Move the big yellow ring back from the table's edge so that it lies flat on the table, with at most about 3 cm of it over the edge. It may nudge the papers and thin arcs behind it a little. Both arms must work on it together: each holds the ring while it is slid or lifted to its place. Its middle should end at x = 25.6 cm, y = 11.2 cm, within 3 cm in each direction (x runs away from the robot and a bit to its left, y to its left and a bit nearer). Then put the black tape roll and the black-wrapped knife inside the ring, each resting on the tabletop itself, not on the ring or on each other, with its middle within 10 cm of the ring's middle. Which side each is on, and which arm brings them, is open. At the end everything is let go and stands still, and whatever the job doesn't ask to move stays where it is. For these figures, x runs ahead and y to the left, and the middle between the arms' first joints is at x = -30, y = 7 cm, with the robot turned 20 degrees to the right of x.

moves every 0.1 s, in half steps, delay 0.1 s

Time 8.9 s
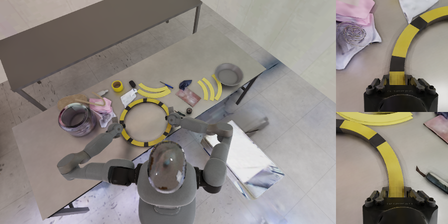C563 R501855417491587548598499520035e587766346 L394854399491587548598500519035e360756291

R496498499 L495496503
R496498499 L495498503
L497498504
L497498504
L498498502
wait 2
R498498500500498500537 L498498502502500500538
R498496500500498500537 L498498502502500500538
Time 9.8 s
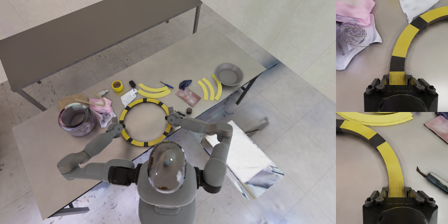C563 R500855417491587548598499520037e587766346 L394854400490587549598501519036e360756291

R502496498500500500533 L503498496500500498533
R510500500500502498515 L510504487496500497514
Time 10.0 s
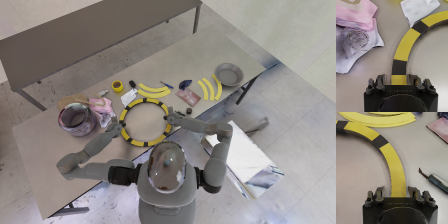C563 R499853417489587549598500522063e587766346 L392853401489586550598501519063e360755291

R511482496 L510488487
R509464493e513472508 L510474485e487458504
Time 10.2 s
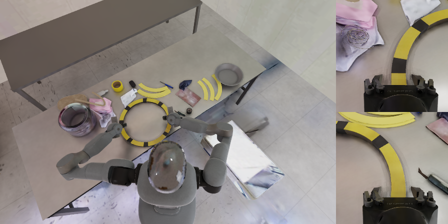C563 R499853417490587549598499521071e587765346 L393852400489586549598501520071e359754291

R536442502500494500500e542450501 L511446469e480416501
R566434508500488498500 L513430453
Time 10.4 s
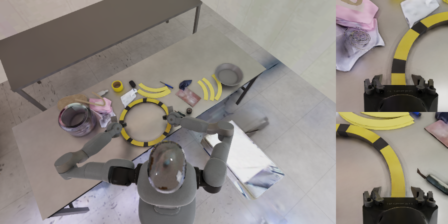C563 R499848416489587548597500522071e590762346 L392848399489586549598501520071e358748292

R587462515500490498500 L516436452
R578490516500490500500 L515452454
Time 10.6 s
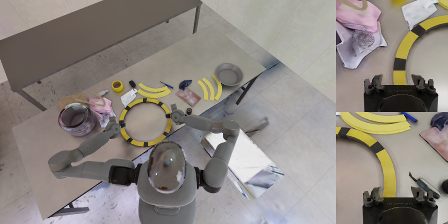C563 R506842417487587548596500527071e596757345 L393840395489586549598501521071e356737292

R584508517498492498500e550456479 L512460451
R563508512e530456492 L509478465e506414511
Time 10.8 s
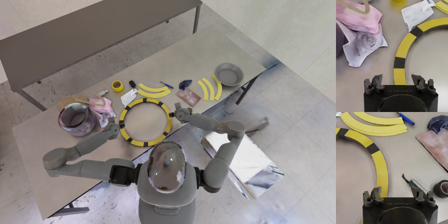C563 R512841418484587547595501531071e601754343 L393835391489586550598501520071e356725293

R564504518501496496500 L509490471
R569506515500492498500 L508488473
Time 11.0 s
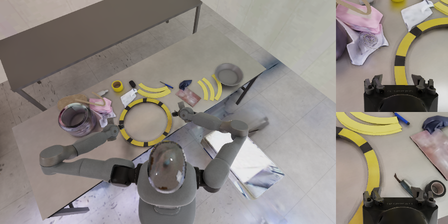C563 R517841420483587547594500533071e605749341 L393832389489586550598501520071e356716294

R594508521501494496500 L506484473
R565508514e522458491 L507492479
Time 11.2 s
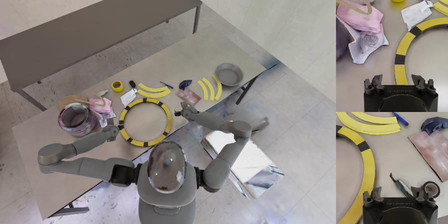C563 R524841421482586547593500537071e608747340 L393830387489586549598501520071e357711294

R561508513498496498500e517452497 L508502487
R563504514498492498500 L507506493
